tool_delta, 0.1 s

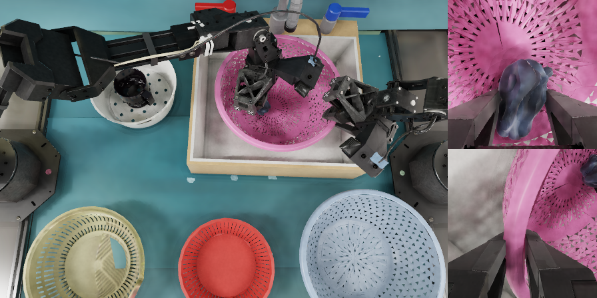R 218 574 233, -41 88 23, -77 -47 44, 8. L 82 628 292, 14 97 -20, -44 -12 -89, 34. Camera 677, 0 96 28, 100 0 0

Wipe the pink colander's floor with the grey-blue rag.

R500500500500500500492 L498503509498500499466
